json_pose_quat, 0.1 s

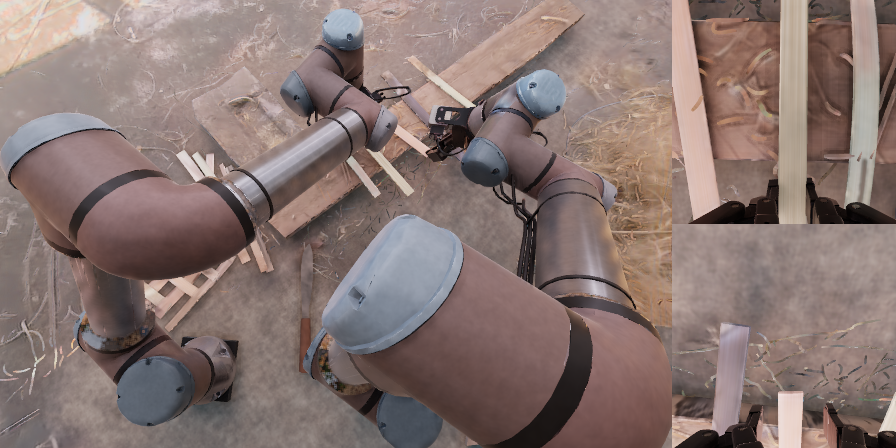R 582 -310 103, 19 29 -94, -77 63 4, 52. L 662 -81 69, 2 -3 -100, -66 75 -4, 23. Camera 178 -109 837, 24 5 -97, 7 -100 -4
{"right": {"position": [0.582, -0.310, 0.103], "rotation": [0.149, -0.418, 0.891, 0.092], "gripper": 0.052}, "left": {"position": [0.662, -0.081, 0.069], "rotation": [0.004, -0.355, 0.935, -0.019], "gripper": 0.023}}

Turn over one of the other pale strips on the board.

{"right": {"position": [0.582, -0.308, 0.098], "rotation": [0.157, -0.422, 0.890, 0.075], "gripper": 0.051}, "left": {"position": [0.661, -0.081, 0.055], "rotation": [0.000, -0.355, 0.935, 0.001], "gripper": 0.000}}
